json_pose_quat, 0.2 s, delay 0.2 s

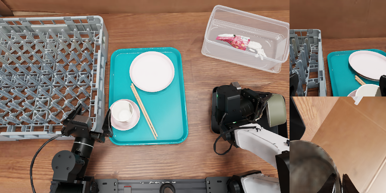R 287 -360 135, 41 -91 -11, 51 13 85, 6. L 240 207 174, 97 -22 -8, -22 -98 5, 88. Camera 65 39 788, 33 2 -94, -2 -100 -2
{"right": {"position": [0.287, -0.360, 0.135], "rotation": [0.667, 0.658, 0.348, -0.040], "gripper": 0.006}, "left": {"position": [0.240, 0.207, 0.174], "rotation": [0.091, 0.730, -0.065, 0.674], "gripper": 0.088}}

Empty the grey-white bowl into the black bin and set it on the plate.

{"right": {"position": [0.279, -0.363, 0.136], "rotation": [0.674, 0.650, 0.344, -0.068], "gripper": 0.000}}
